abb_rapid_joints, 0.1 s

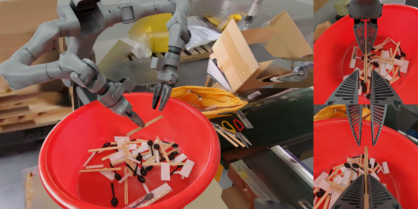R joints 12 -62 -53 -110 18 -37 69, 561 -120 234, 22 52 -83, 97 0 26, 9. L joints -55 52 102 -109 -54 34 -40, 554 -18 272, 21 -58 -79, -97 1 -26, 34. Camera 1246 -651 927, -61 55 -56, 67 74 0
T_ROB_R: MoveAbsJ [11.8,-62.4,-52.9,-110.3,18.4,-36.6,69.5], vmax, fine, tool0;
T_ROB_R: g_MoveTo 8.5;
T_ROB_L: MoveAbsJ [-55.4,51.7,102.0,-109.2,-53.9,34.2,-39.6], vmax, fine, tool0;
T_ROB_L: g_MoveTo 33.9;

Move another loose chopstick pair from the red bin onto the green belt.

T_ROB_R: MoveAbsJ [11.9,-62.5,-53.1,-110.2,18.3,-36.4,69.4], vmax, fine, tool0;
T_ROB_R: g_MoveTo 4.0;
T_ROB_L: MoveAbsJ [-55.3,51.6,102.0,-109.2,-54.1,34.6,-39.4], vmax, fine, tool0;
T_ROB_L: g_MoveTo 35.3;
